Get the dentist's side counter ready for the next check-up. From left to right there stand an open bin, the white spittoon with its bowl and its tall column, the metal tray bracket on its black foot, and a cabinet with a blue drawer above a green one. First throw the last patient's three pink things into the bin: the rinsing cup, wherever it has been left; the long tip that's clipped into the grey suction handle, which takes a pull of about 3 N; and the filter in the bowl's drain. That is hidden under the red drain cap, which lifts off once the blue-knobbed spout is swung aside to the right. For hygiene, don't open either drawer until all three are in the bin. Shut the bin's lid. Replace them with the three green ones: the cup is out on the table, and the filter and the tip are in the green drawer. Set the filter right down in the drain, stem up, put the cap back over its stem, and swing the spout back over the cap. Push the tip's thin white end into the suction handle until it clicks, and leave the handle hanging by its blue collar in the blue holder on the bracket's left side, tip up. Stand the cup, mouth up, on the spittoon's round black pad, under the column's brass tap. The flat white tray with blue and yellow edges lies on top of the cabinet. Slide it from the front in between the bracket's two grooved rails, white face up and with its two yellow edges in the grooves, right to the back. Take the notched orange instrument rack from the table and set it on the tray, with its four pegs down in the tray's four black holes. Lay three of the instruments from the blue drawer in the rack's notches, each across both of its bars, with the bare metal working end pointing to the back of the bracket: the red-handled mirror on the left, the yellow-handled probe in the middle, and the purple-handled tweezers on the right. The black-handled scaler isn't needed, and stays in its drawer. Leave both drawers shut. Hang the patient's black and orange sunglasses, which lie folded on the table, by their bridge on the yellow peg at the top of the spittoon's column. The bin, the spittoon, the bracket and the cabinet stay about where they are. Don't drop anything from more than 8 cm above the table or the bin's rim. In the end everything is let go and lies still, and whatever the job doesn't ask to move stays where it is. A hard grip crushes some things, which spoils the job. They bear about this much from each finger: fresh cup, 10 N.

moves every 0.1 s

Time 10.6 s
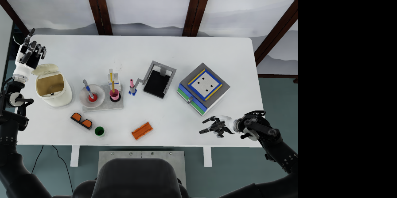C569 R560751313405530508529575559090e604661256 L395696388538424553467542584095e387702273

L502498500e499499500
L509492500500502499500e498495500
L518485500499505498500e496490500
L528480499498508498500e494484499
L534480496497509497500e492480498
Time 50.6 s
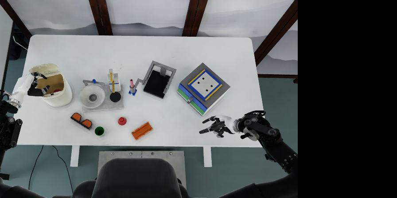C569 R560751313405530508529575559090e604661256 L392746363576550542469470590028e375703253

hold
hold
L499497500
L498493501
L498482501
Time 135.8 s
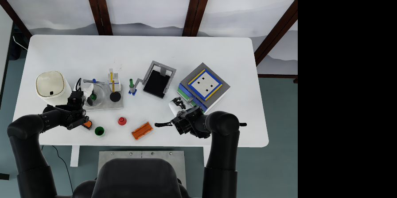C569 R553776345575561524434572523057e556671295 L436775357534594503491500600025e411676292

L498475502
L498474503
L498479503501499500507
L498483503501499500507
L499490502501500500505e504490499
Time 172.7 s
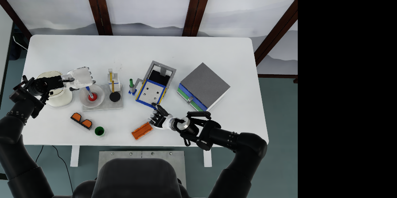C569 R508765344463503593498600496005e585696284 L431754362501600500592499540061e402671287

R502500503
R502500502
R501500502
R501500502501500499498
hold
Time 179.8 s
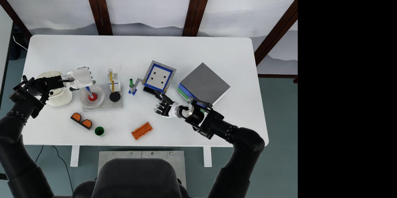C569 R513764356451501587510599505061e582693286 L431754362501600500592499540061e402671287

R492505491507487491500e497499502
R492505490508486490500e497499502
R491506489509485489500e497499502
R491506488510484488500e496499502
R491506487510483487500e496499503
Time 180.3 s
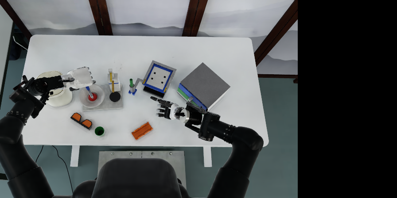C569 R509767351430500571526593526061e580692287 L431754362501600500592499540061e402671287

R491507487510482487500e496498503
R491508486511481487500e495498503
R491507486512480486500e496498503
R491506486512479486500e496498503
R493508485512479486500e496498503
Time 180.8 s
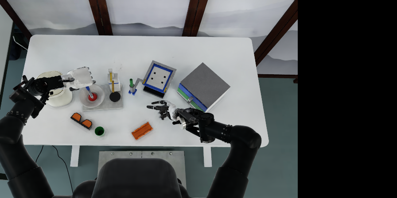C569 R506771344410509542534575556061e578691288 L431754362501600500592499540061e402671287

R493508484512479486500e496498503
R493507484513478486500e495498503
R494507485513478487500e495498503
R494507486513478487500e495498503
R494507485513478487500e495498503
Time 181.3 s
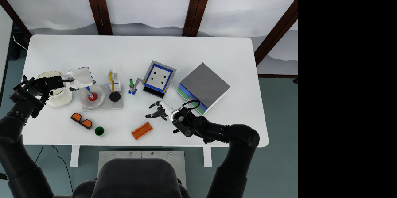C569 R504774337404527509522550584061e577690290 L431754362501600500592499540061e402671287

R495507485513478487500e495498503
R495506486513478488500e495498503
R495505487513478489500e495498502
R496505487513479489500e496498502
R497506487512480490500e496498502
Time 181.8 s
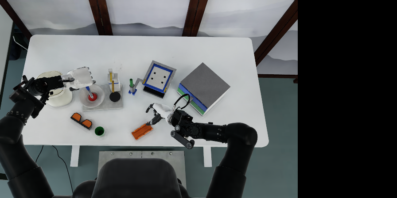C569 R502777331415549482494525597061e575689291 L431754362501600500592499540061e402671287

R496505487511480491500e495498502
R496504488511481491500e496498502
R496504488511482492500e496498502
R497504489510483493500e496498502
R497502490509484494500e496498502
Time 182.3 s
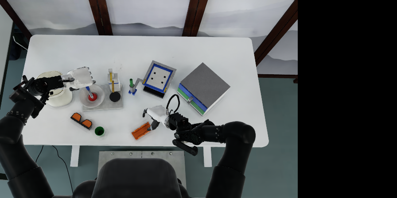C569 R501779325432566468465508593061e573688292 L431754362501600500592499540061e402671287

R497502491508486494500e497498502
R497502491507487495500e497499501
R498503491506489496500e497499501
R498503493505491496500e498499501
R498502495504492497500e498500501
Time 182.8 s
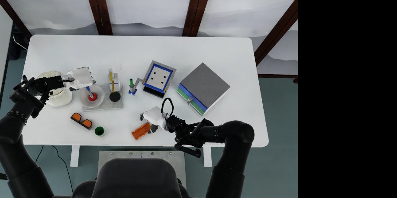C569 R500779322444575465448501585061e572687292 L431754362501600500592499540062e402671287

R498501495503494498500e498499501
R500501496501497499500e499499501
R499501498e499500500
hold
hold
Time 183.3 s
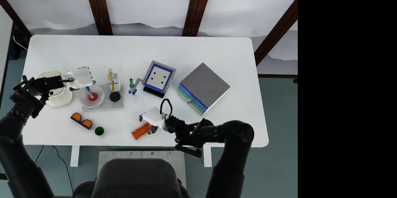C569 R500780321446576464445500583061e572687292 L431754362501600500592499540062e402671287

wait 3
R501507499
R501513499
R500515498
R499512498
R499510498
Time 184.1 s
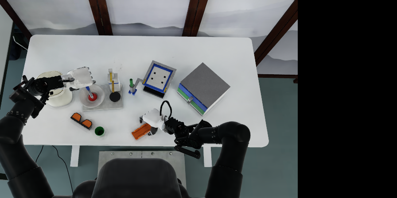C569 R500785321446576464445500583061e570691292 L431754362501600500592499540062e402671287

R500510499
R500508499
R500504499
R499501500501499500460
R499500500501499500460e504504498
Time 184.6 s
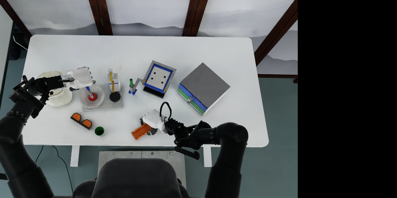C569 R500787321446576464444500583042e570693292 L431754362501600500592499540062e402671287

R499500500500500500461e504504498
R503501500499501500464
R502500501500501500464
R501500501500500500464
hold
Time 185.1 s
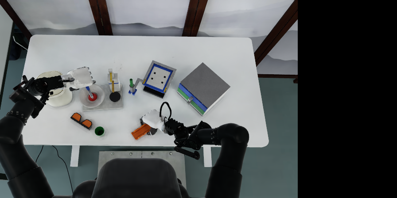C569 R500788321446576463444500583041e571694292 L431754362501600500592499540062e402671287

hold
R500494500
R500488500
R499486501
R499486502
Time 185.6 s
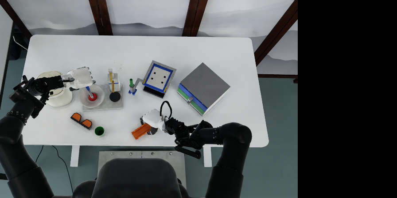C569 R500784320446576463444501583041e572691292 L431754362501600500592499540062e402671287

R499485501
R499486501
R499486502
R499485501
R499483501
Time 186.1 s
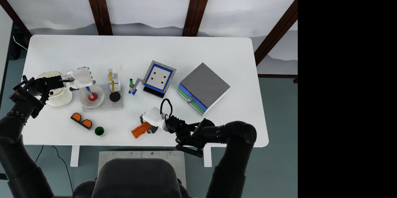C569 R500778320446576463444501583041e574686291 L431754362501600500592499540062e402671287

R499483501
R499483502
R499483502
R500483501
R499484501
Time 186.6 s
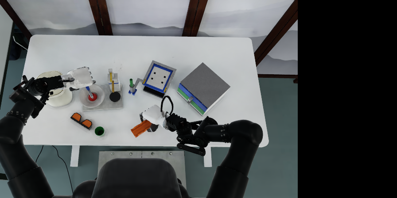C569 R500770320446576463444501583041e576680291 L431754362501600500592499540062e402671287

R499484501
R499483501
R499483501
R499483502
R499483501
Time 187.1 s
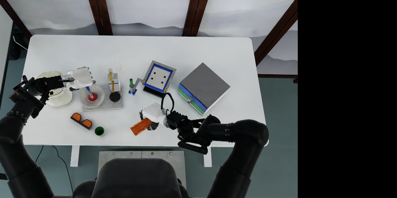C569 R500763321446576463444501583041e577675290 L431754362501600500592499540062e402671287

R499483501
R499483501
R500483501
R500489501
R499495501
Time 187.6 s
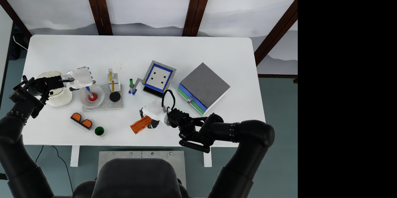C569 R500757321446576463444500583041e579671288 L431754362501600500592499540062e402671287

R499499500
hold
R498499500
R498499500
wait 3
R501500504500502500490e499500501
R504502514500506499490e495499502
R509505528500512497490e490499505
R514506540500517496490e485498507
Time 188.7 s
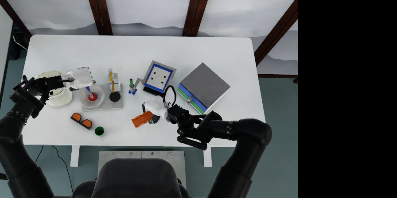C569 R503758329444577470455503589041e576670289 L431754362501600500592499540062e402671287

R517505548500520496490e481498508
R519501555501523496490e478498509
R520497557502526497490e475497509
R520493556502527498490e473497508
R517488552503525499490e473497507
